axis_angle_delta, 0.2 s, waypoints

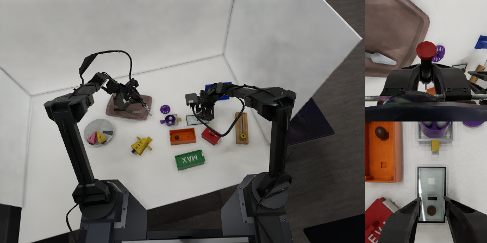R 389 -94 53, -2 37 -93, 100 6 0, 30. L 469 191 92, 2 -61 -79, 30 -75 59, 13. Camera -118 6 942, 47 -2 -88, -5 -100 -1

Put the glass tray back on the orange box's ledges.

right position: 0.1 0.0 0.1; rotation: 0.97 0.17 -0.14 0.1; gripper: 3.0
left position: 1.3 2.0 -0.8; rotation: 0.08 0.69 0.72 11.3; gripper: 0.0
